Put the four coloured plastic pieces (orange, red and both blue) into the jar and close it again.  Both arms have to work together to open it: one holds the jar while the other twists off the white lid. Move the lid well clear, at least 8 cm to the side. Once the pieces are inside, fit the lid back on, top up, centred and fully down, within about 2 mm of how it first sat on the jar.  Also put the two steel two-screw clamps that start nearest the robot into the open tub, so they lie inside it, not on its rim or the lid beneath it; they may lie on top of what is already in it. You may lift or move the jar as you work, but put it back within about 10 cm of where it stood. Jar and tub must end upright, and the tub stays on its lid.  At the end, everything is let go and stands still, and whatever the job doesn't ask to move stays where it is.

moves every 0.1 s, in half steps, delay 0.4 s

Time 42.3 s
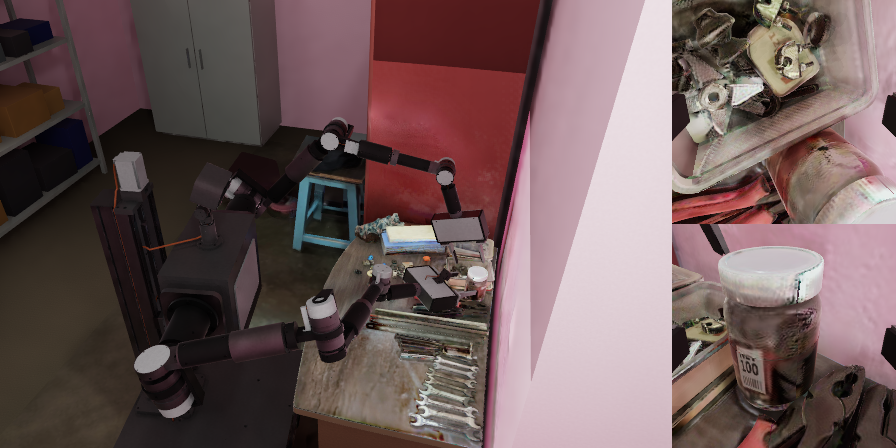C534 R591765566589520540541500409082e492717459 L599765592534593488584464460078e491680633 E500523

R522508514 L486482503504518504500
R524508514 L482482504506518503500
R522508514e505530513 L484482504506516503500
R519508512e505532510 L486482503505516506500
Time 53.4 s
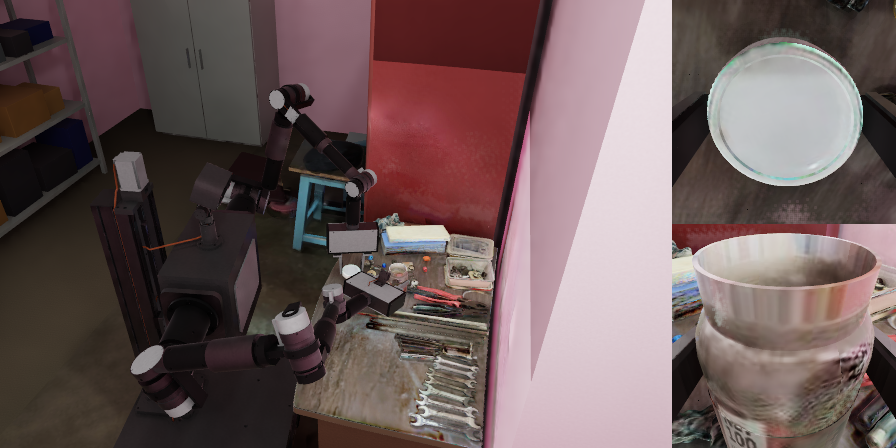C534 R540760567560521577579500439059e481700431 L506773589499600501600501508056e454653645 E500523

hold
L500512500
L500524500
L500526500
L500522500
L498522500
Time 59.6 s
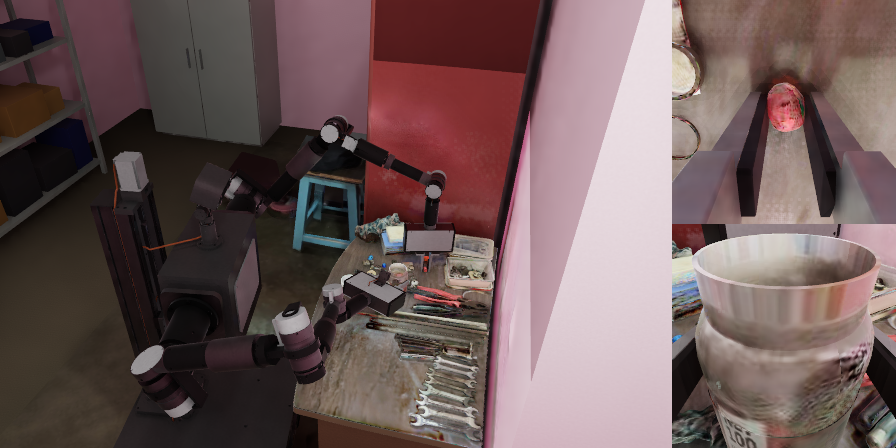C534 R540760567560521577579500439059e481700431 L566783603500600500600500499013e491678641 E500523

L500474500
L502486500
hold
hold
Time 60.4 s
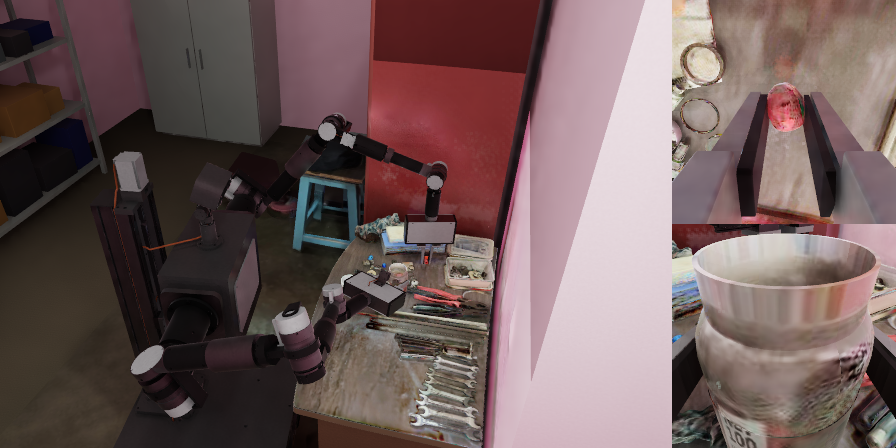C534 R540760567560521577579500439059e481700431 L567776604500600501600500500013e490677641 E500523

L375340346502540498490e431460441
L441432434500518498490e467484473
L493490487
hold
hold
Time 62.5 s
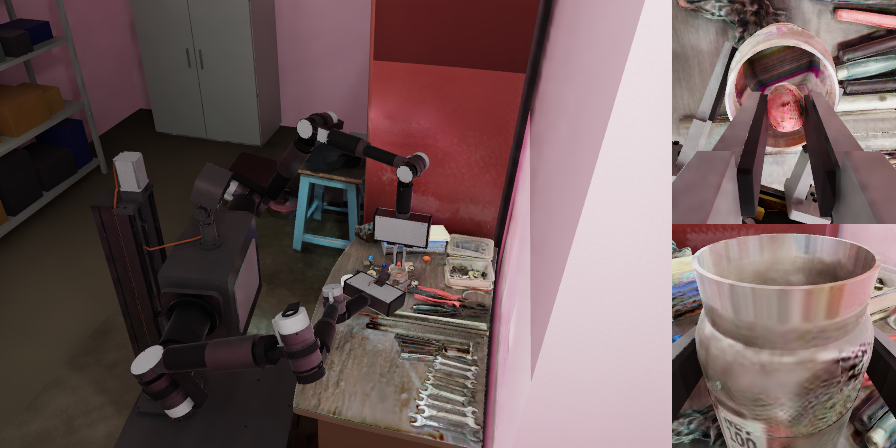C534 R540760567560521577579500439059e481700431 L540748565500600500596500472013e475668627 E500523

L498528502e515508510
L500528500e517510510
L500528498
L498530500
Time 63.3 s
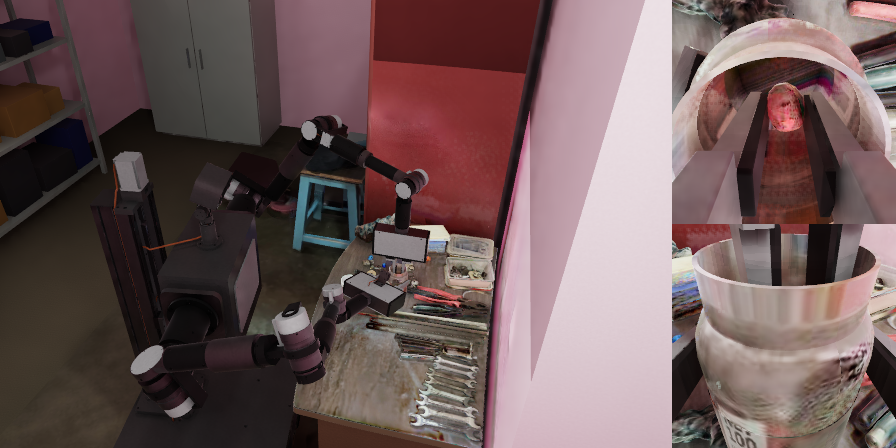C534 R540760567560521577579500439059e481700431 L540760565500600500596500472013e479671628 E500523

hold
hold
hold
hold
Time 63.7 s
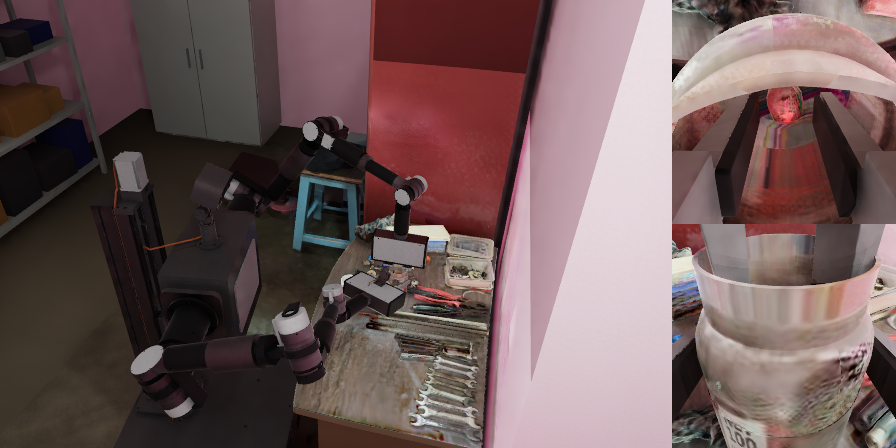C534 R540760567560521577579500439059e481700431 L539765565500600500596500472021e479671628 E500523

hold
L500488500
L500476502
L500472500
L500472500
L502474500e505502506
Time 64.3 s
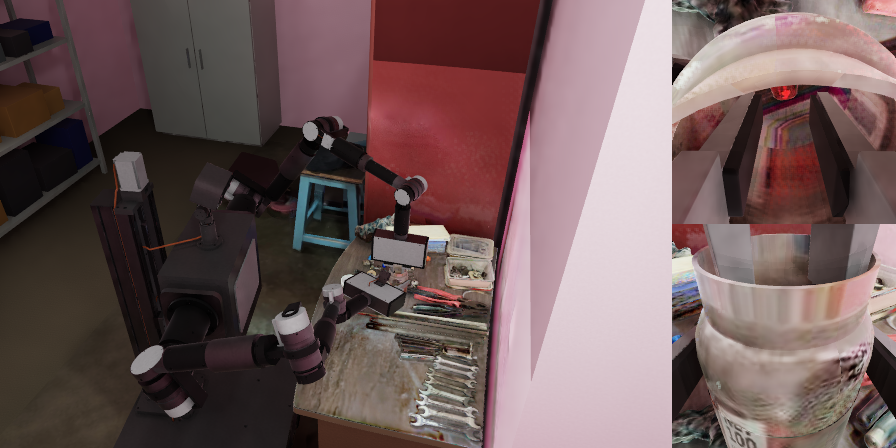C534 R540760567560521577579500439059e481700431 L539764565500600500596500472018e479671628 E500523

L502474498e505504506
L500472498
L500474500
L502474500
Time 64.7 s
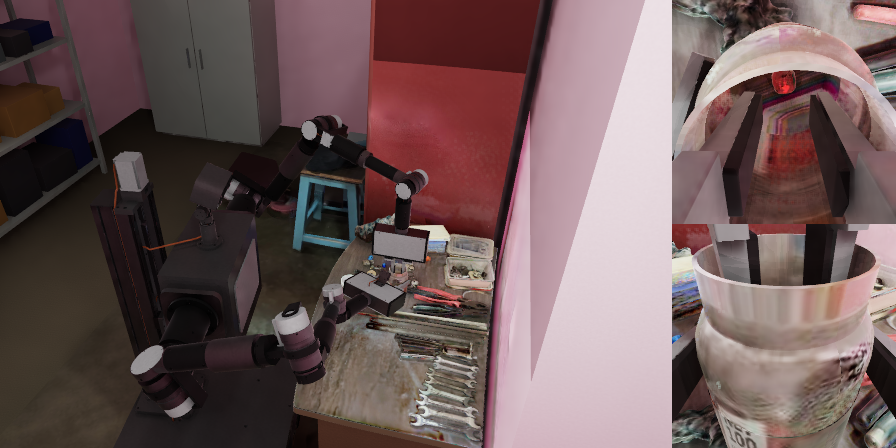C534 R540760567560521577579500439059e481700431 L539759565500600500596500473018e479670628 E500523

L500472500
L500472500
L500472498
L502474498500506500507
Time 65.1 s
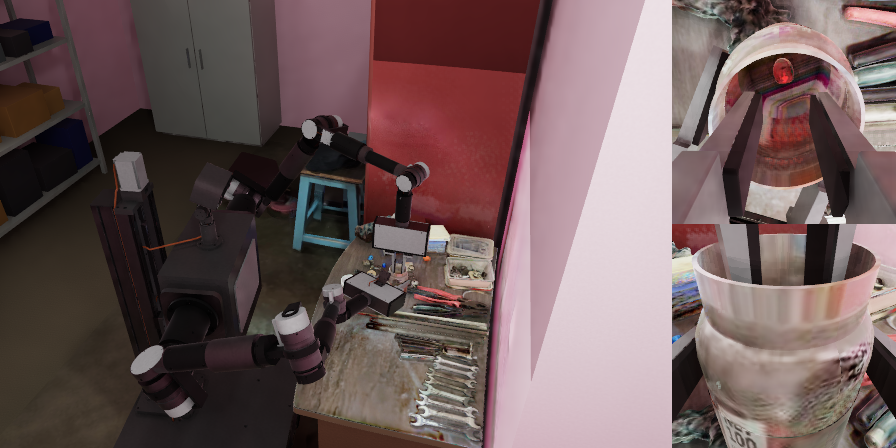C534 R540760567560521577579500439059e481700431 L540754565500600500596500473018e479670629 E500523

L502474500500510500507
L500474500500512500500
L500472498500514500500
L500476498500512500500
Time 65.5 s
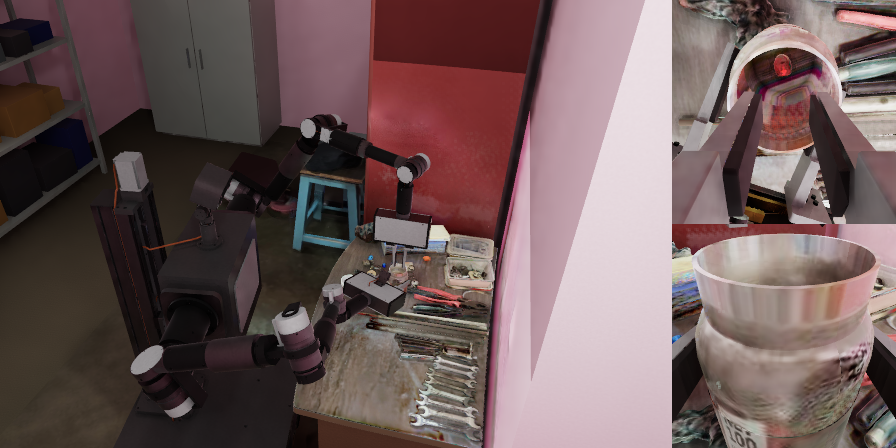C534 R540760567560521577579500439059e481700431 L540747565500600500596500472020e478670629 E500523

L500488500500506500500e509506505
Le509504507
hold
hold
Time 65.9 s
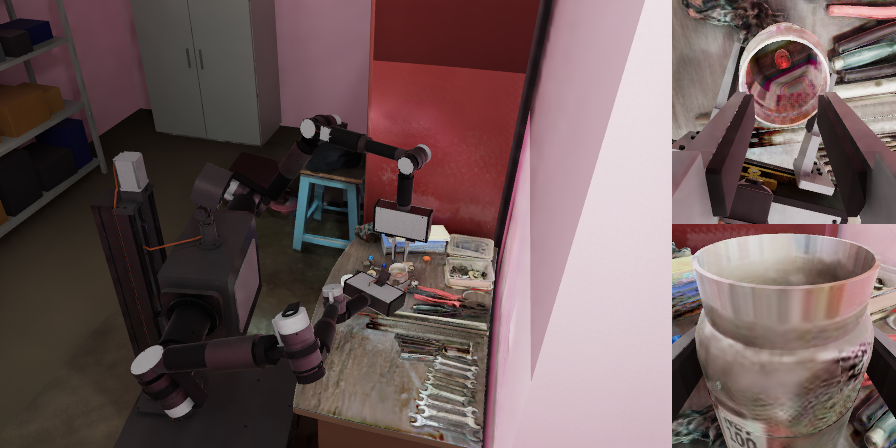C534 R540760567560521577579500439059e481700431 L540742565500600500594500465025e478670629 E500523

hold
L503502506e498498502
L506512519502500498500e493492509
L508526541504500496500e486484520
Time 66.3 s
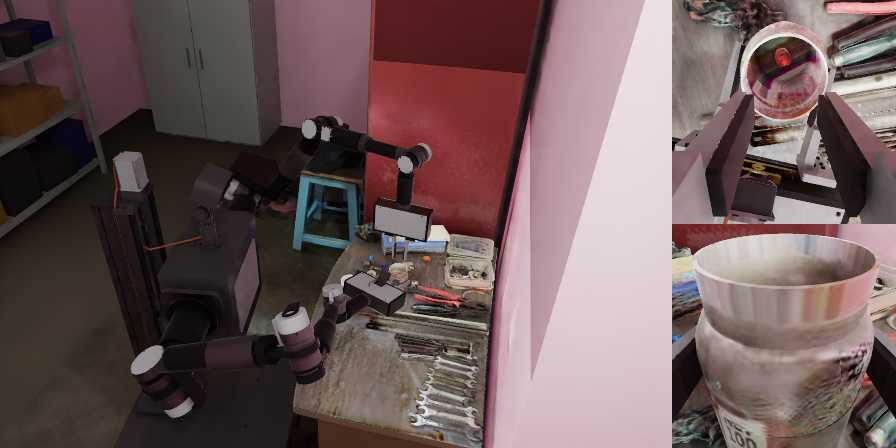C534 R540760567560521577579500439059e481700431 L539741565500600500592500461025e478670629 E500523

L509536561506502497500e479476528
L507544580506500497500e476472535
L500554595504500498500e468468544
L489556604504500500500e463466546
L480560611e459466549
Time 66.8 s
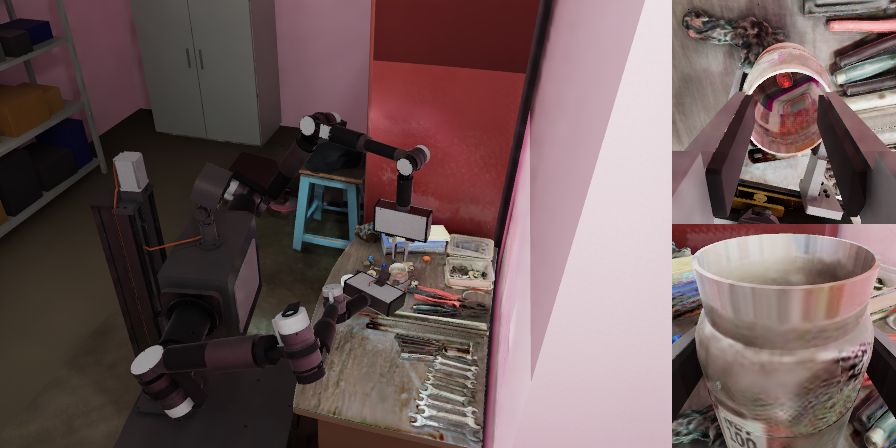C534 R540760567560521577579500439059e481700431 L541745571501600502592500461025e477668632 E500523

L467560606e459470551
L456558599498498502500e459472551
L447558586496498504500e461476546
L445550572494498503500e462480542
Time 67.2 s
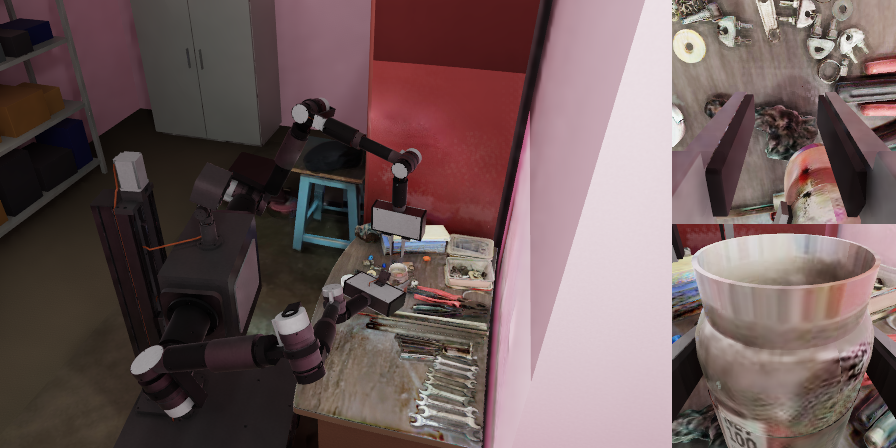C534 R540760567560521577579500439059e481700431 L540757591503600505592499460025e470661641 E500523

L449540554494500503500e470484535
L460528539e479490526
L474516521498498502500e488494515
L489506507e495498507
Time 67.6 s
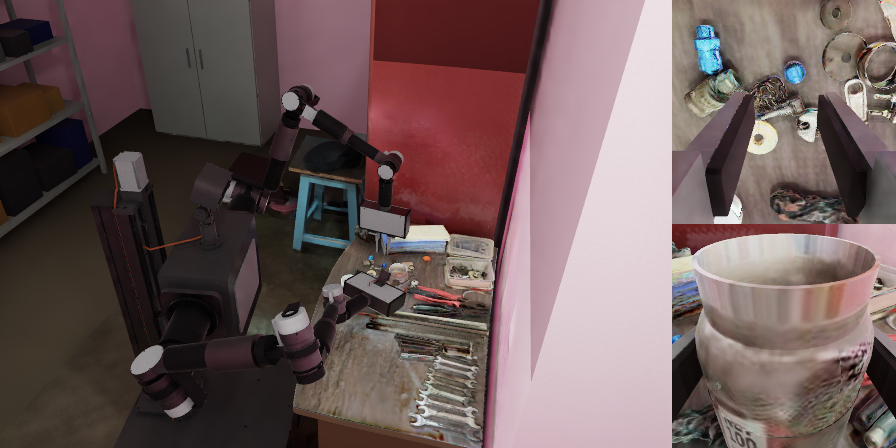C534 R540760567560521577579500439059e481700431 L531770611501600503592500461025e462656650 E500523

hold
hold
hold
hold
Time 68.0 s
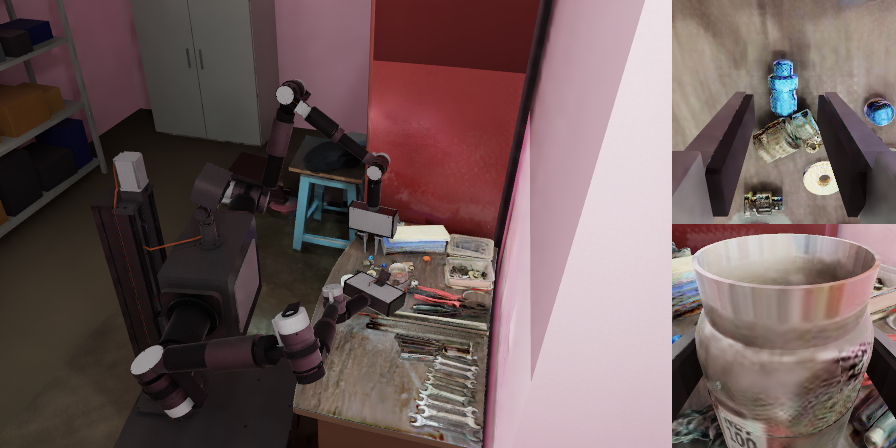C534 R540760567560521577579500439059e481700431 L523776618499600501592501462025e458654655 E500523

L502512502
L502522502500498500500
L500526502
L498526500
L498524500
L500520500e515508510
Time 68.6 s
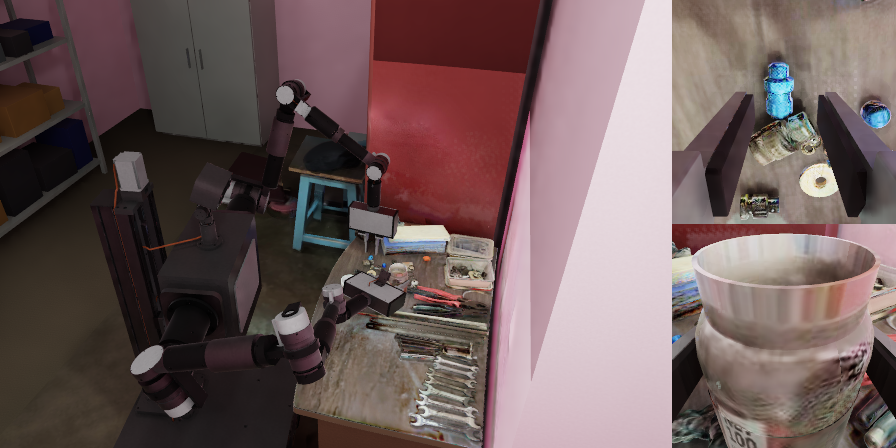C534 R540760567560521577579500439059e481700431 L524777618500600501592500462025e458654656 E500523

L500518500e513508513
L498510500498500500475
L498502500500500500475
L500500500500500500487
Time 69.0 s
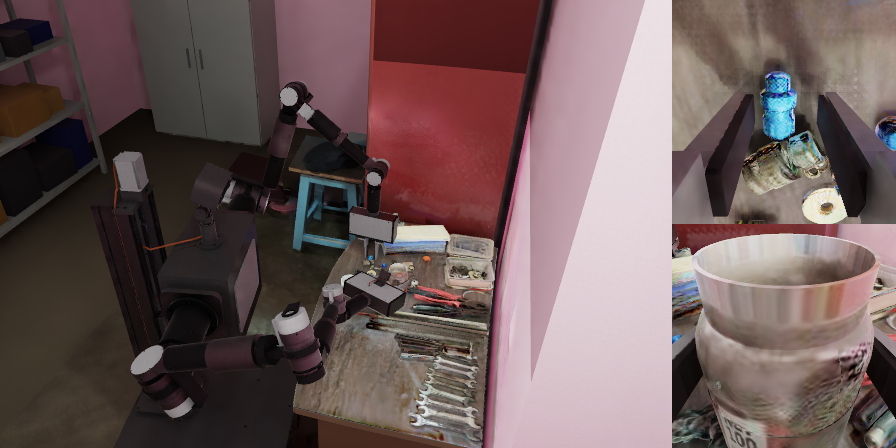C534 R540760567560521577579500439059e481700431 L524782618500600501593500462025e461655656 E500523

L500500500500500500487
L500500500500500500487
L500488500
L500476500
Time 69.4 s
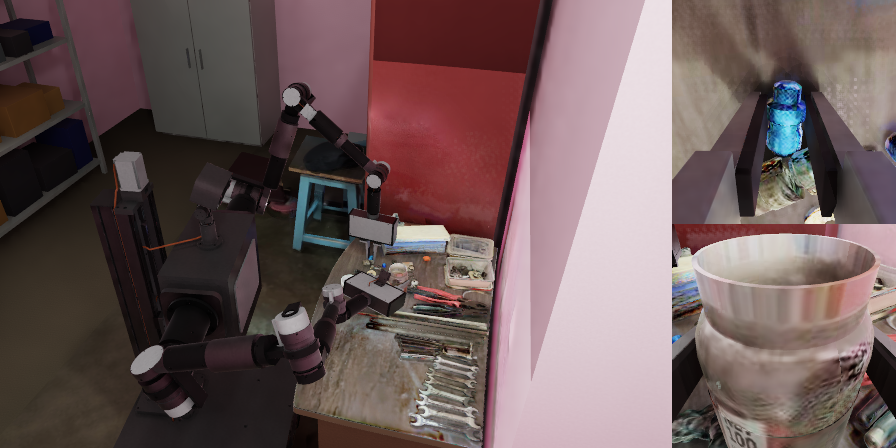C534 R540760567560521577579500439059e481700431 L524784618500600500593500462014e462656657 E500523

L502474500
L502474500
L500474500
L500474498
L500486498
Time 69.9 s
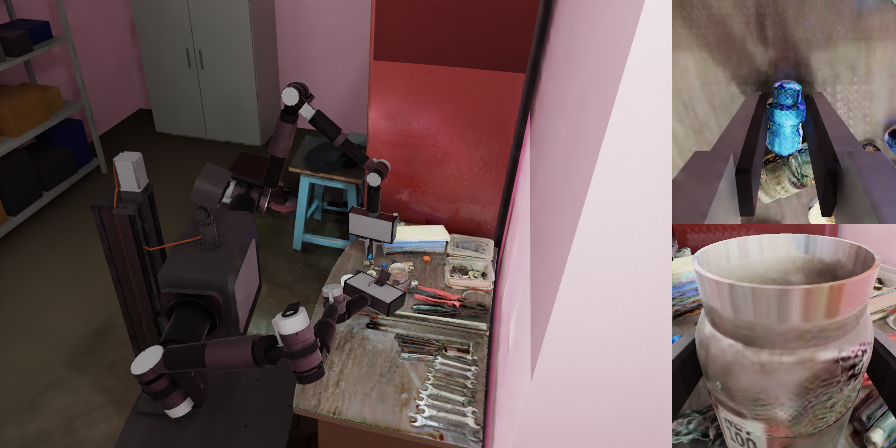C534 R540760567560521577579500439059e481700431 L523781619499600501593501463014e461655657 E500523

Le503502510
Le503502510
hold
hold
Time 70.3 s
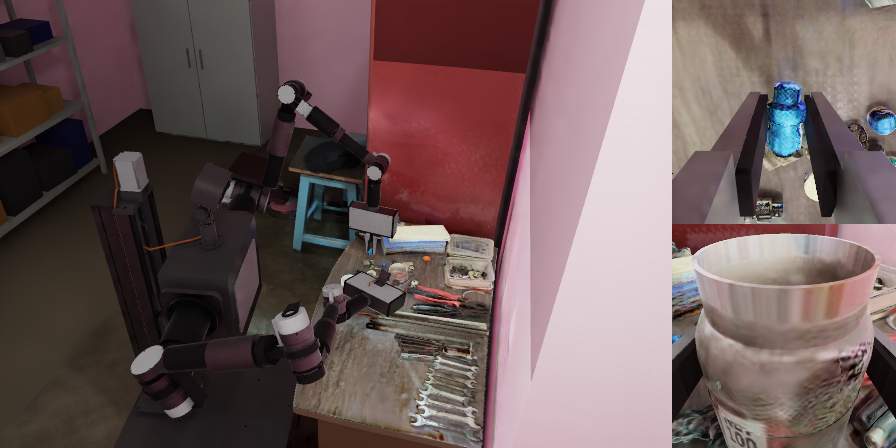C534 R540760567560521577579500439059e481700431 L523776619499600501593501463014e459654658 E500523

hold
L508496497e504502498
L524482483502498498490e508504485
L543464465504498498490e517506468
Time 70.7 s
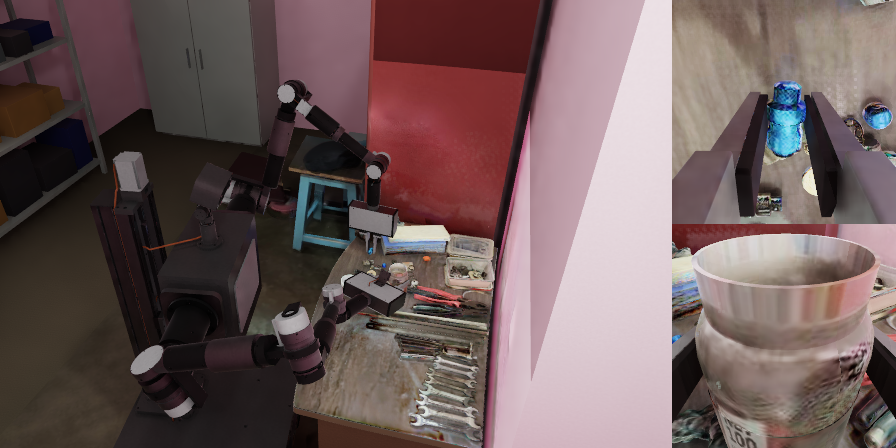C534 R540760567560521577579500439059e481700431 L523775618500600501593500462014e459654658 E500523

L554448444506498497490e525512453
L558438423504498496490e530516444
L554432404e534522438
L542428389e537526432
L527430380e537530430
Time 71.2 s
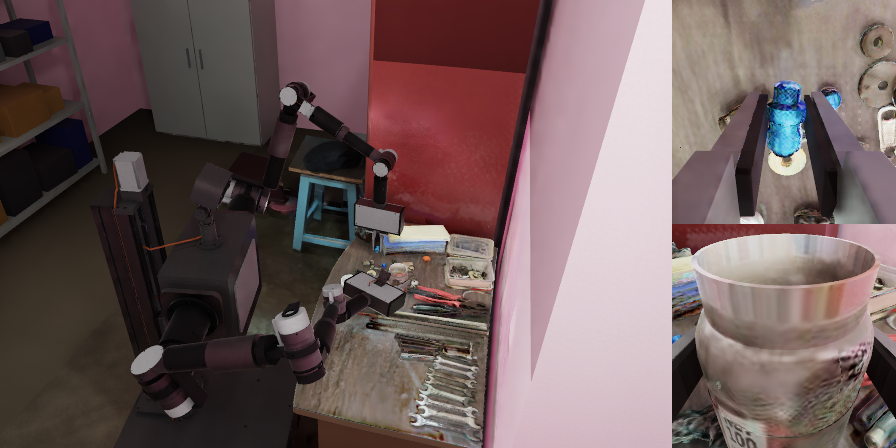C534 R540760567560521577579500439059e481700431 L528771615501600502593500463014e460655656 E500523

L512436384498502500490e531532436
L500442387496504502490e528532441
L492454406e523528451
L493464430496502502490e516522464
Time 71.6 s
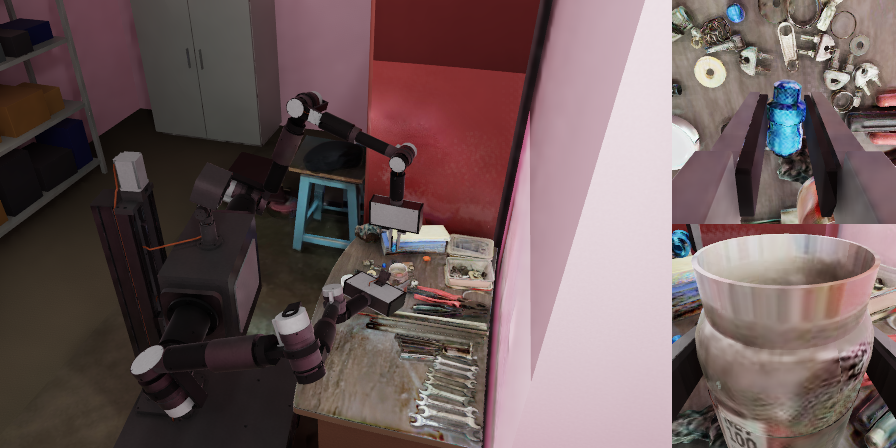C534 R540760567560521577579500439059e481700431 L540754593502600503594499465014e468660642 E500523

L491480457e510514479
L496494484e503504492
hold
hold
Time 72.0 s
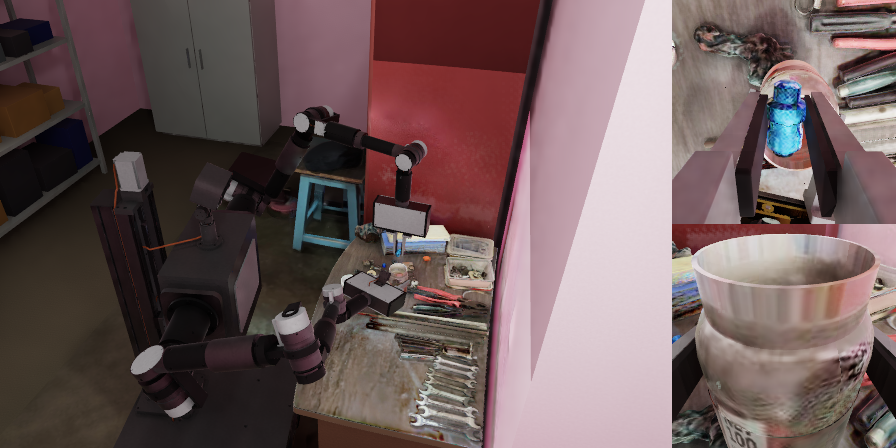C534 R540760567560521577579500439059e481700431 L540742571501600501593500463014e473666631 E500523

hold
hold
L502510498
L503520494
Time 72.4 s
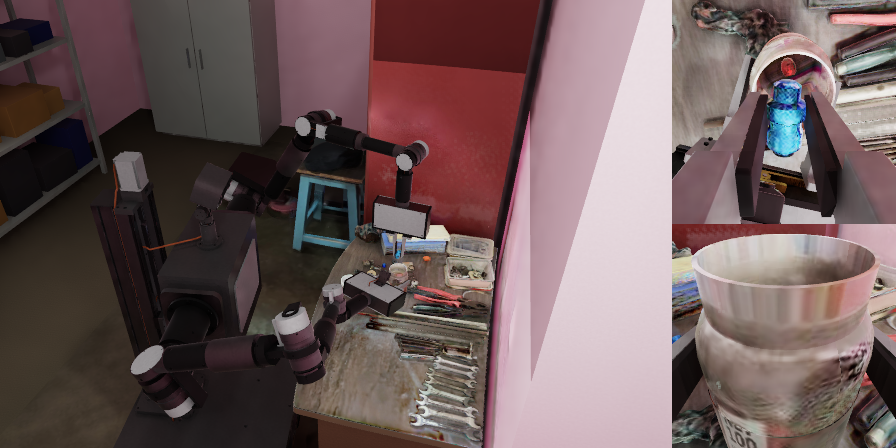C534 R540760567560521577579500439059e481700431 L539740567500600500593500463014e474667628 E500523

L503524490
L501526490
L501522492
L500522496
L500526500
L500526502e513506513
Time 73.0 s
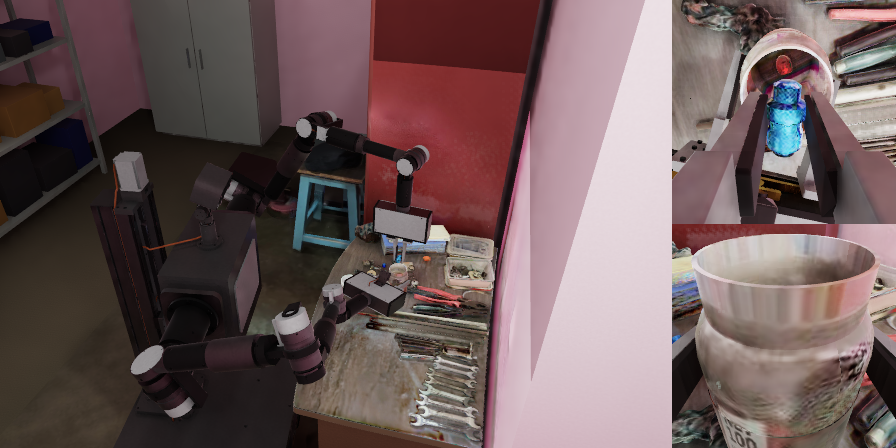C534 R540760567560521577579500439059e481700431 L540744566500600500593500463014e475668627 E500523

L500528500e514506515
L498528498
L498528500
L500526500
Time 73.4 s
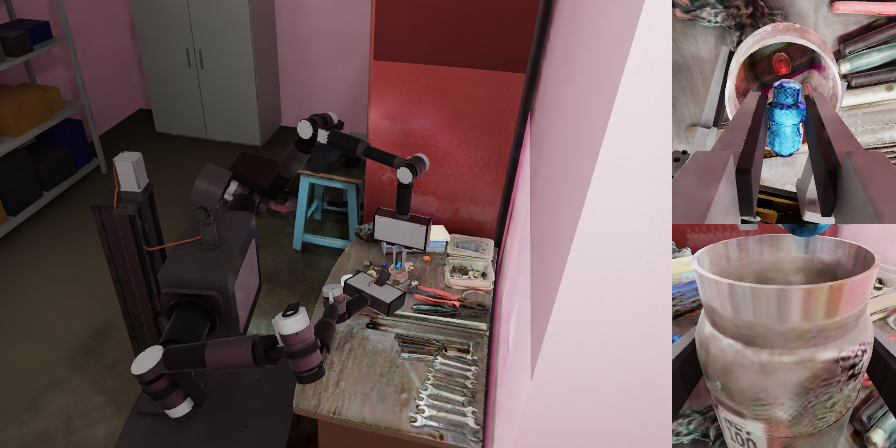C534 R540760567560521577579500439059e481700431 L540749565500600501593500463014e476669627 E500523

L498526500
L498528502
L500528502
L500526500
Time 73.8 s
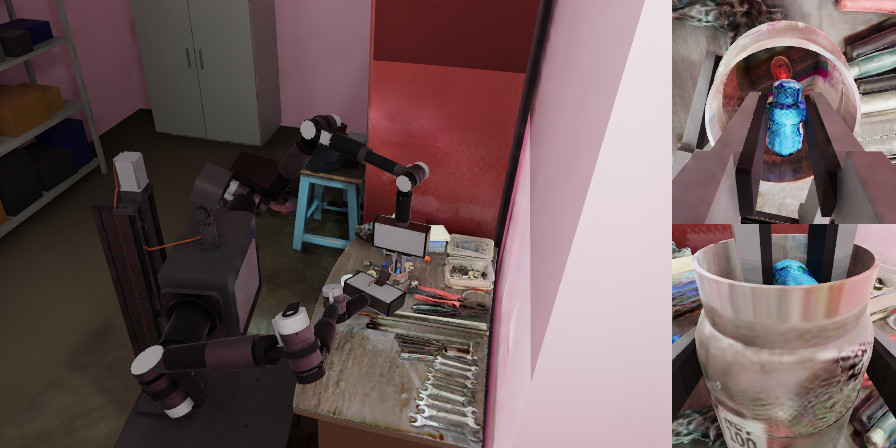C534 R540760567560521577579500439059e481700431 L540755565500600501593500463014e478670628 E500523

L498526500
L498526500
L500516500500500500514e511506509
L500504500500500500505e509504509
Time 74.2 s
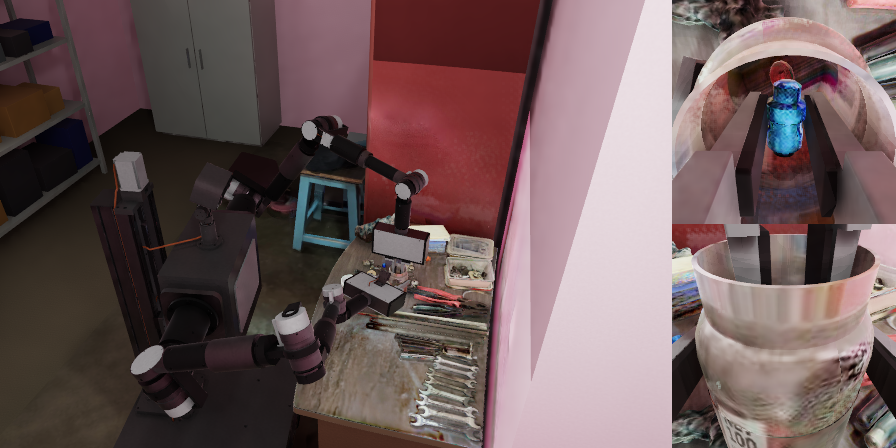C534 R540760567560521577579500439059e481700431 L539761565500600500593500462014e479671628 E500523

hold
hold
hold
hold
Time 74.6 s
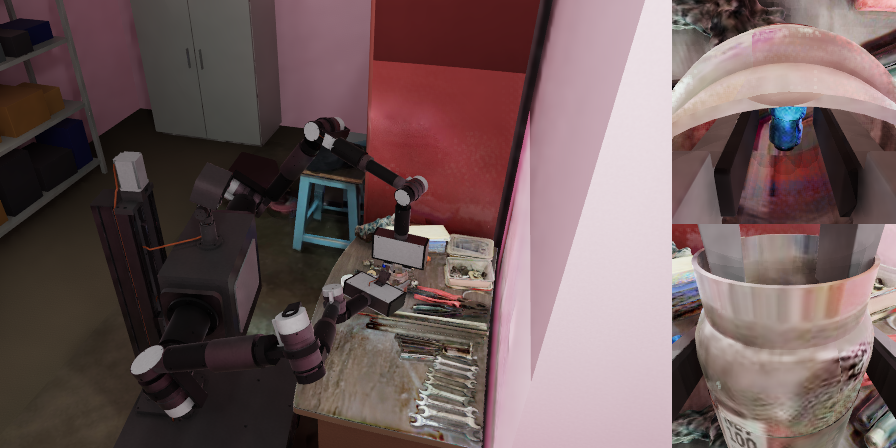C534 R540760567560521577579500439059e481700431 L540765565500600501593500463021e480672629 E500523

hold
L500488500
L500476500
L500472500
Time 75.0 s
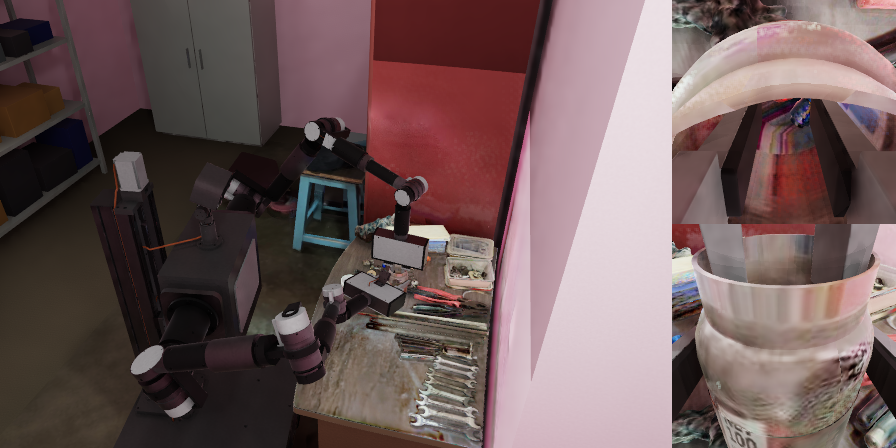C534 R540760567560521577579500439059e481700431 L539765565500600501593500463019e481672629 E500523

L500472500
L500472500
L502472500
L502472500
L500474500
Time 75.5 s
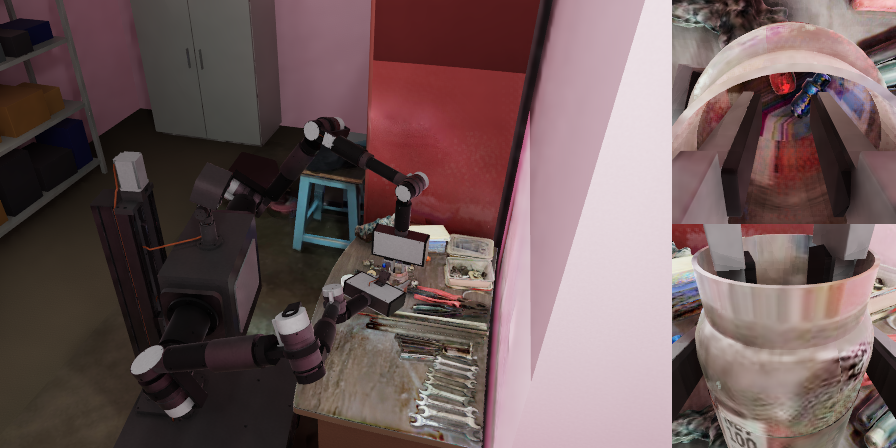C534 R540760567560521577579500439059e481700431 L539761565500600501593501463019e480671629 E500523

L500474498
L500472498
L502472500
L500474500e505502506
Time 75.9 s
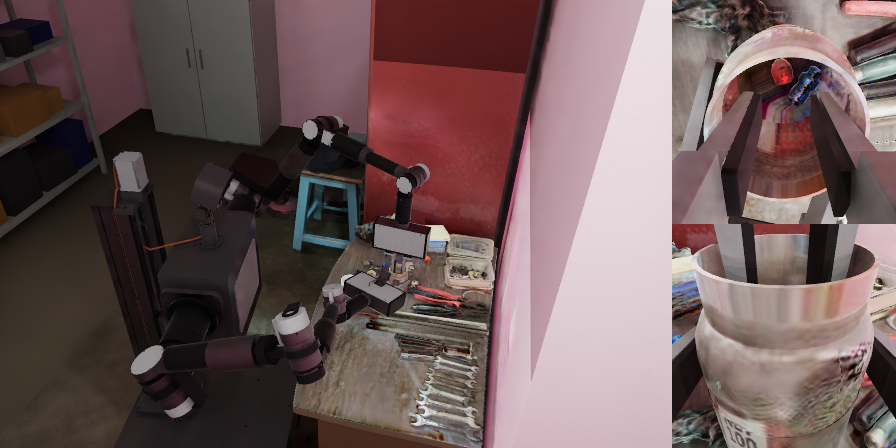C534 R540760567560521577579500439059e481700431 L540755565500600501593501463019e479671629 E500523

L500474504500510500506e505502513
L499474508500518500506
L499476512500518500500
L497478510498516500500
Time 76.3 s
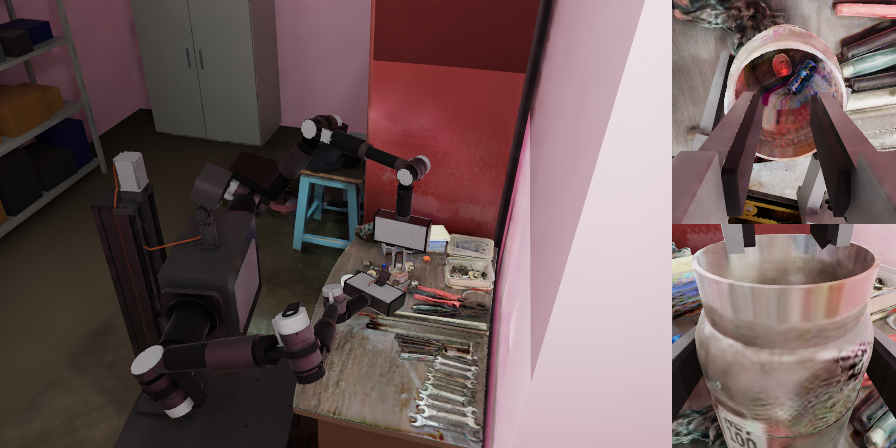C534 R540760567560521577579500439059e481700431 L540750565500600501593500464019e478670629 E500523

L499478510498518500500
L499474512500520500500
L499474512500518500500
L499478510500516500500
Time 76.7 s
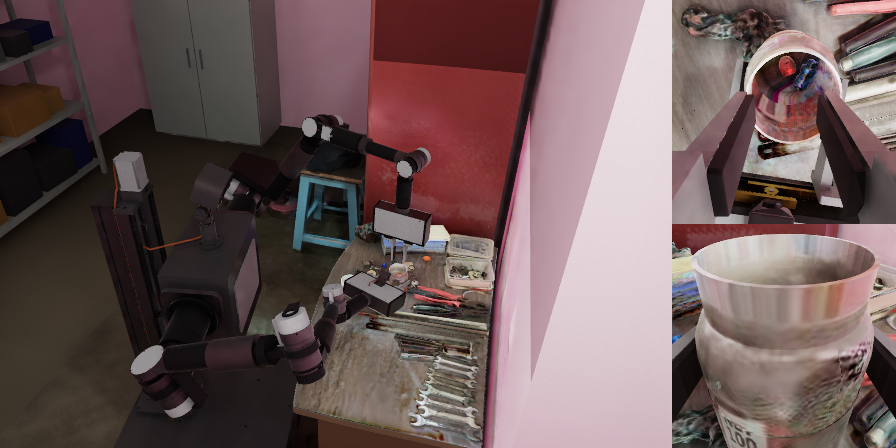C534 R540760567560521577579500439059e481700431 L539744567500600501588501453024e479670631 E500523

L498488504500508500500
hold
hold
hold
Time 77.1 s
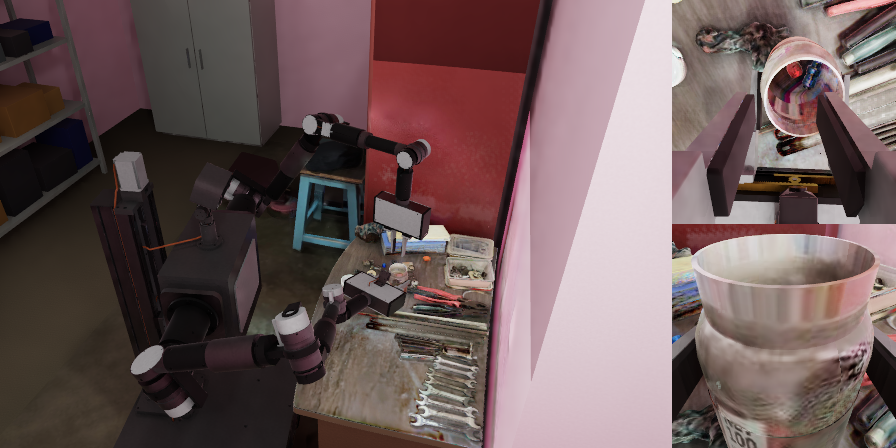C534 R540760567560521577579500439059e481700431 L539739569499600501581501441024e479669634 E500523

L502504504500504498500e498498504
L506520517502510498500e493494509
L510538533504516500500e489488513
L511554551504522500500e484484520
L509568567502526498500e479478528
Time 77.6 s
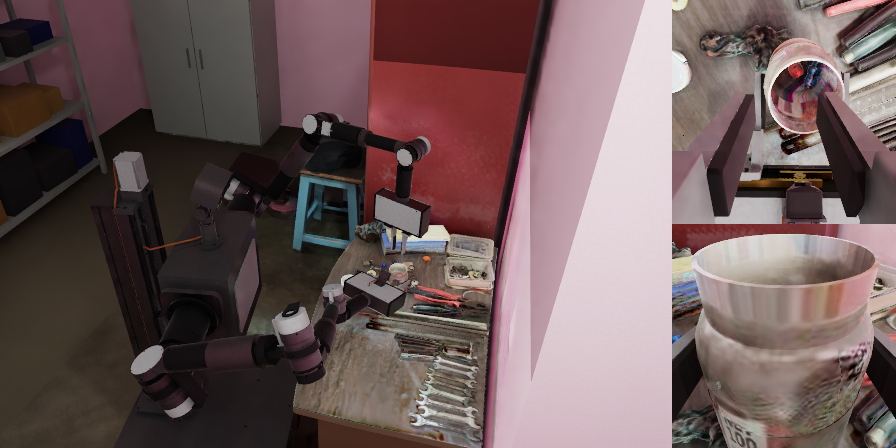C534 R540760567560521577579500439059e481700431 L539738570500600501579501439024e479669635 E500523

L505576580502528500500e475476531
L495578589502528502500e475478531
L488578592502526502500e475478531
L479572587500524502500e475480531
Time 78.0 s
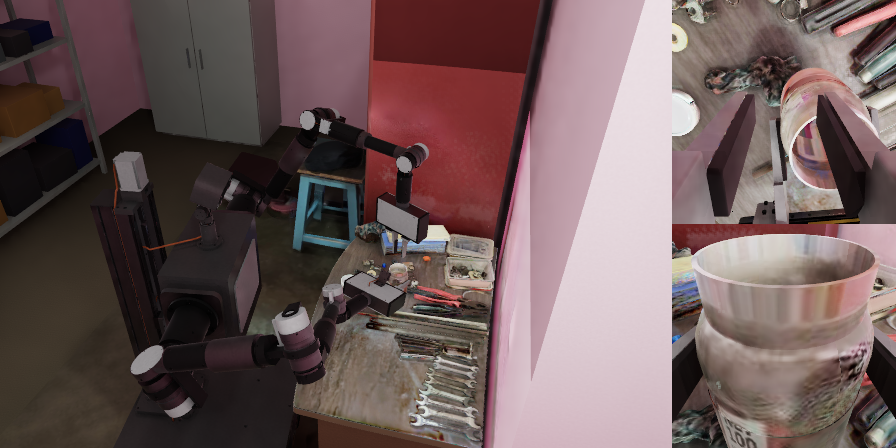C534 R540760567560521577579500439059e481700431 L541748578501600502569501427024e476666638 E500523

L474564577498522502500e477482529
L471554565496518502500e478486524
L475540549498514502500e484490520
L483524530498508502500e491494511
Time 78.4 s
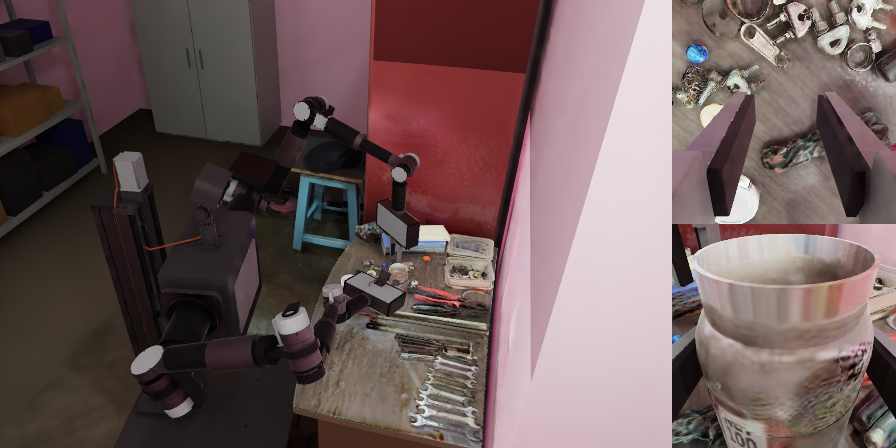C534 R540760567560521577579500439059e481700431 L540765596501600503551502414024e471662644 E500523

L493510511e496498504
hold
hold
hold
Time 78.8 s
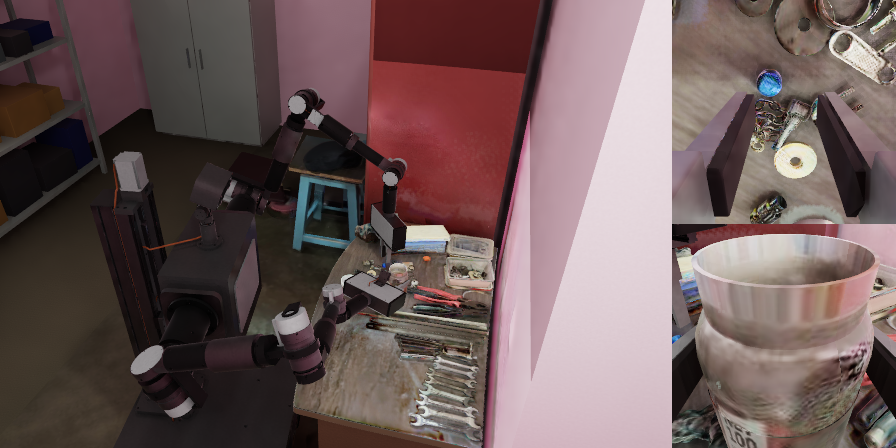C534 R540760567560521577579500439059e481700431 L534775608500600501539501408024e467659649 E500523

hold
L498510502
L496522504
L498526502
L498526502
L498524502
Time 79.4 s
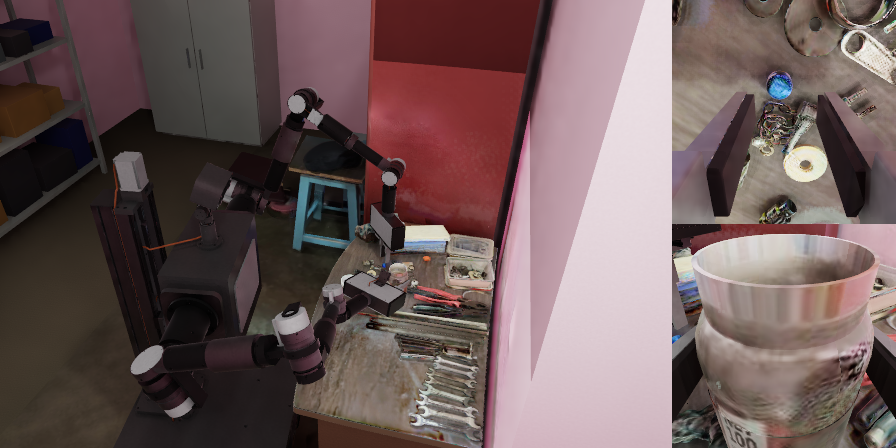C534 R540760567560521577579500439059e481700431 L534776609500600500539500408024e467659649 E500523

L500522500
L500518500
L500508500502500500476
L500502500500500500476
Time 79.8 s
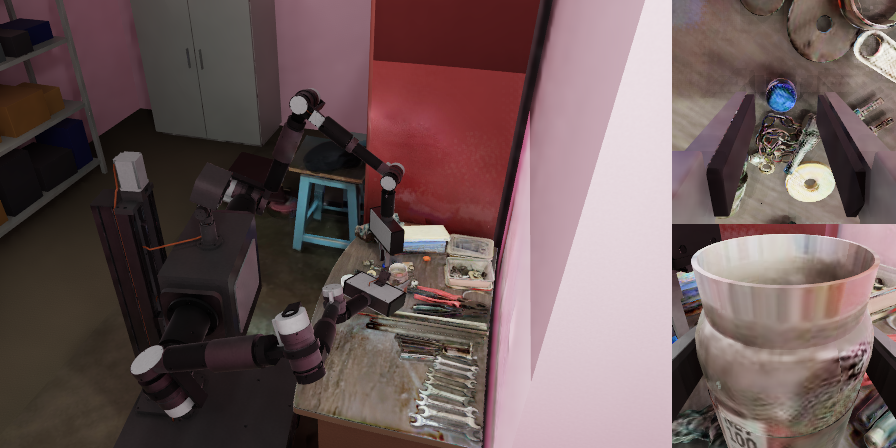C534 R540760567560521577579500439059e481700431 L534780609500600500539500408024e468659650 E500523

L500502500500500500489
L498502500500500500489
L500500500500500500489
L500488500
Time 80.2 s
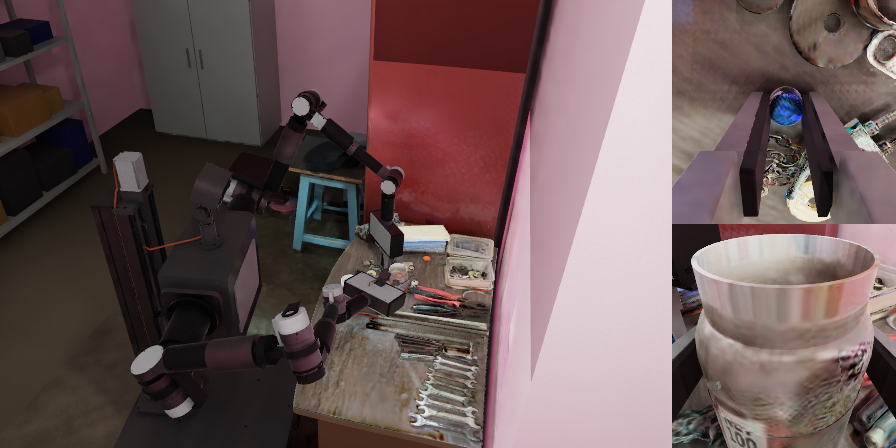C534 R540760567560521577579500439059e481700431 L534783609500600500538500408012e470660649 E500523

L500476500
L500476500
L502474500
L500474500
L500474500
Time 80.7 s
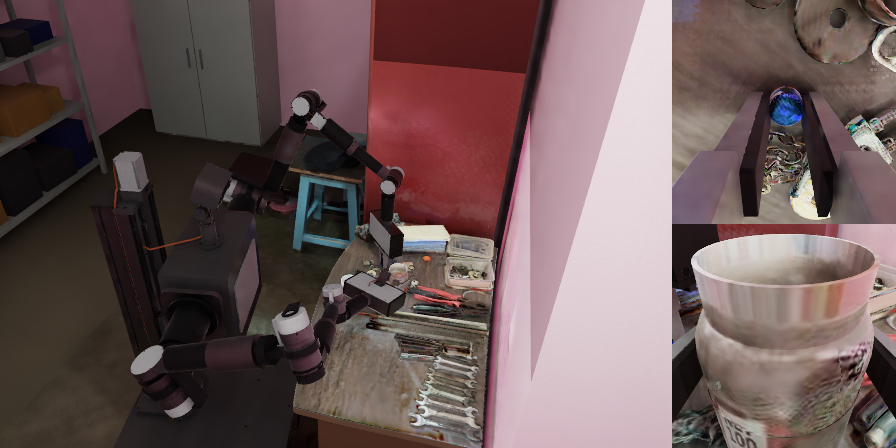C534 R540760567560521577579500439059e481700431 L533783609499600501538501408012e469660649 E500523

L502486500
L502496500
hold
hold
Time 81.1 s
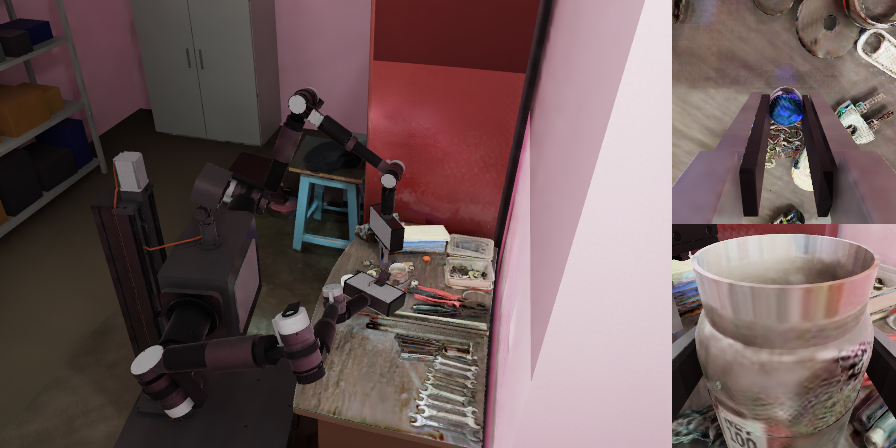C534 R540760567560521577579500439059e481700431 L534777610499600501539501408012e467659650 E500523

L503494494e502500496
L516478478502496500490e504504485
L530456457502494498490e511508473
L535440436502494498490e514512462
L536426420502494498490e517516456
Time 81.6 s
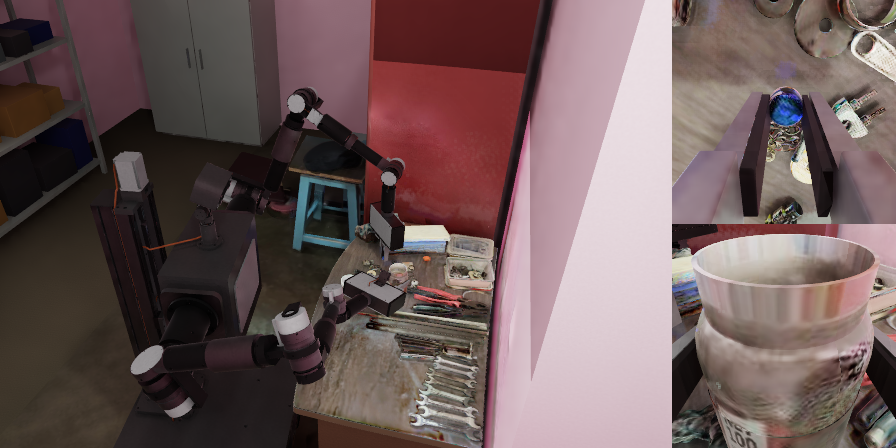C534 R540760567560521577579500439059e481700431 L534776610500600501539501408012e467658650 E500523

L526418405502494498490e519520450
L515414396500492498490e519522448
L503420399498494498490e517522450
L492426404498496500490e515522452
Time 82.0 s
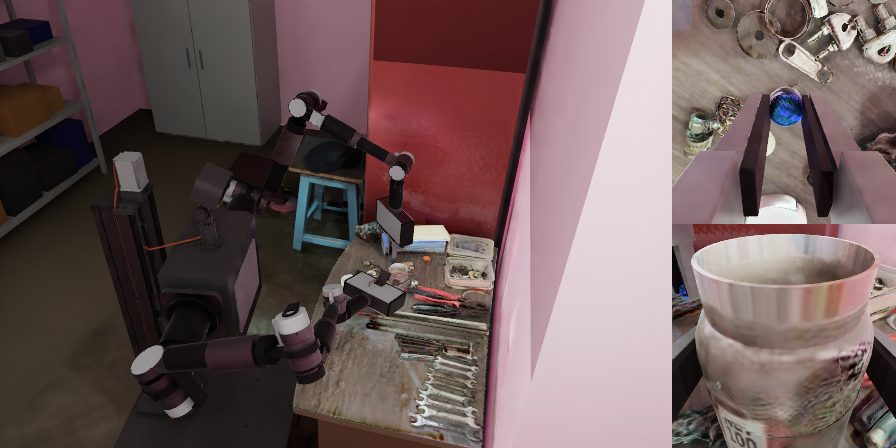C534 R540760567560521577579500439059e481700431 L540764599501600502543501410012e469660644 E500523

L483436419498494502490e514522458
L483452439e509516471
L490474465e504510483
L497492486e501504494
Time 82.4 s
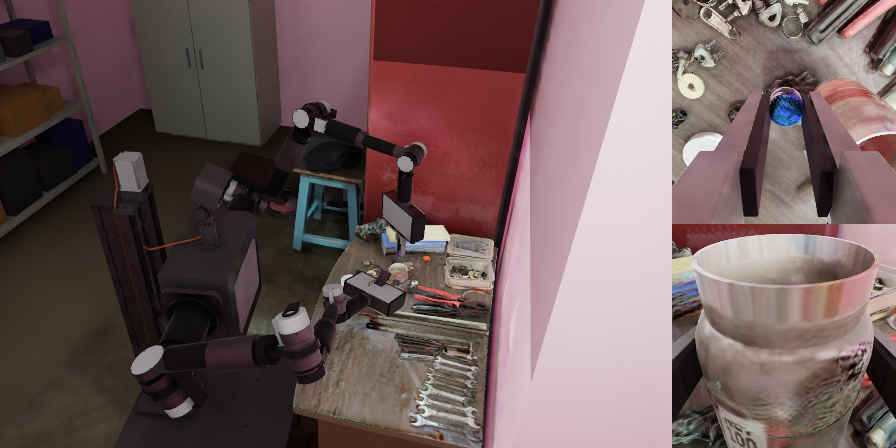C534 R540760567560521577579500439059e481700431 L542746579501600502548501412012e472664634 E500523

hold
hold
hold
hold
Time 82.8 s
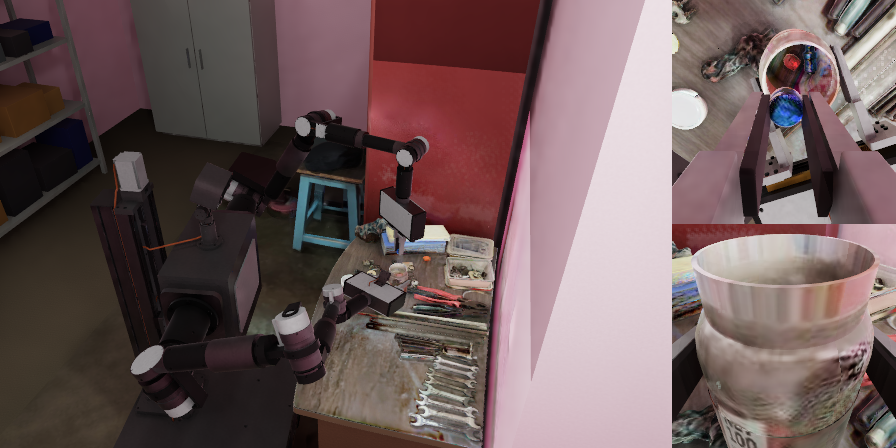C534 R540760567560521577579500439059e481700431 L539737568500600501550500413012e474667628 E500523

L500512498
L501524494
L499526494
L499522494
L499522494
L499526494
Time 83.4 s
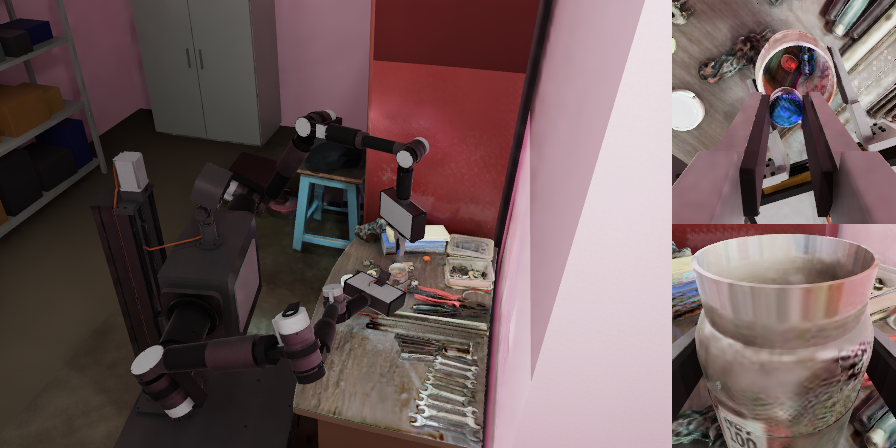C534 R540760567560521577579500439059e481700431 L540739567501600501550500413012e474667628 E500523

L499524494e513508509
L500524496e513508511
L500528498
L500530500
